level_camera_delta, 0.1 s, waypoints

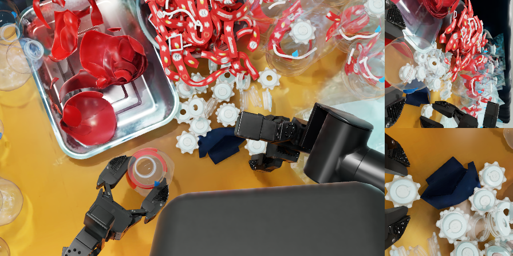R 148 1135 161, -31 95 7, 21 0 98, 49. L -91 1041 100, 52 38 77, 83 0 -56, 67. Camera 1148, 0 98 18, 100 0 0

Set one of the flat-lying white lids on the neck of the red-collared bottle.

R481430494500500499457 L501500500500500500491
